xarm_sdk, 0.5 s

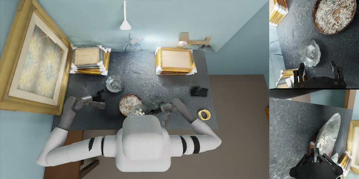R 217 -85 82, -14 74 -66, -1 67 74, 4. L 351 278 198, 38 -55 -74, -77 25 -58, 72. Camera 58 34 1259, 31 0 -95, -2 -100 -1
right.set_servo_cartesian([216.8, -84.7, 81.8, 131.7, -5.1, -173.4])
right.set_gripper_position(43)
left.set_servo_cartesian([350.6, 278.4, 197.9, -141.9, -19.5, -122.4])
left.set_gripper_position(850)

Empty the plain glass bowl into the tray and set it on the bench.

right.set_servo_cartesian([198.1, -54.4, 89.3, 134.4, -15.9, -179.4])
right.set_gripper_position(0)
left.set_servo_cartesian([350.6, 278.4, 197.9, -141.9, -19.5, -122.5])
